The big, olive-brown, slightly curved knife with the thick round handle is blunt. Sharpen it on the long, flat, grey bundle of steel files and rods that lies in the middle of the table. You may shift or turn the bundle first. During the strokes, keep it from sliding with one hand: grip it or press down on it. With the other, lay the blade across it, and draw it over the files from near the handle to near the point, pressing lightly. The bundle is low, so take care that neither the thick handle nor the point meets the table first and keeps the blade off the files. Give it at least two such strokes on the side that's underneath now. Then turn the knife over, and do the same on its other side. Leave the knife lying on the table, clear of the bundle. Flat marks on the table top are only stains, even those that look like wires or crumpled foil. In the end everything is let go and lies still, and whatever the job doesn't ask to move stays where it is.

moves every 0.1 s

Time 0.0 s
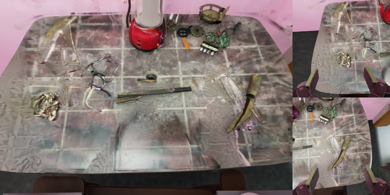C565 R601586319500589546600500500091e584538171 L406583319499588547600500502090e423537170

R500506502500492499479 L507508503497504499475
R500511503500484498479 L515516506493507499475
R500517505499477498481 L522523509490511498477
R501520507499473497491 L528526511488513497487
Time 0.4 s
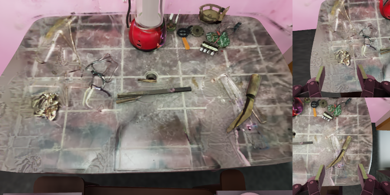C565 R600589319495589545599499514069e588538171 L409587320501590543600501496067e422535173

R502521509499472497500 L530527512487514496500
R502522510499471496500 L530524513487514495500
R503523510499471496500 L530523514487514495500
R503523511500471496500 L530523514487515495500
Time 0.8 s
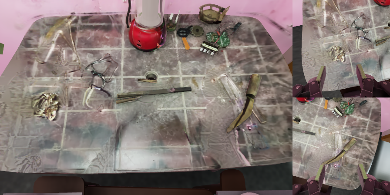C565 R600595320485590542591497541069e597537174 L417596322508594532599497484065e416528182

R503523511500471496500 L531524514488515495500
R504523511500471496500 L531525514488516495500
R504523511499471495500 L532526514489516495500
R505523511499471495500 L533526514490516495500
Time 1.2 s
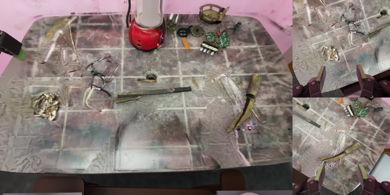C565 R600603321476590536576494565069e605534179 L425605325515597520595492470065e412521193

R506522512499471495500 L533527514492517495500
R507523512499471495500 L534527515493517495500
R508524512499472495500 L534528516495517495500
R508525512499472495500 L534529516496517495500
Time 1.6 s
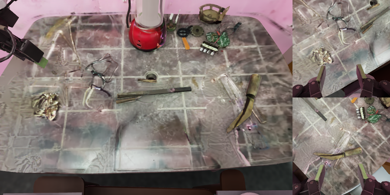C565 R600610323469591529555492583069e613532186 L434614326520597510588486455065e410516205

R508526511499471495500 L535531515497517495500
R509526511499471494500 L535531515498517495500
R509527511498471494500 L534531514499517495500
R509528510498471494500 L534531514500517495500
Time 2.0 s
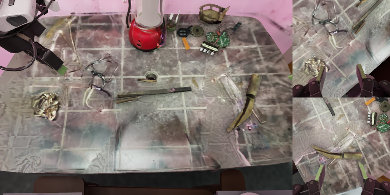C565 R600617325466592520529490595069e619529195 L443624328525597504579482442065e411513217

R509529510498471494500 L534531513502517494500
R510529509498471494500 L534531513502517494500
R510530508498471494500 L533531512504516494500
R510530508497471494500 L532530511505516494500
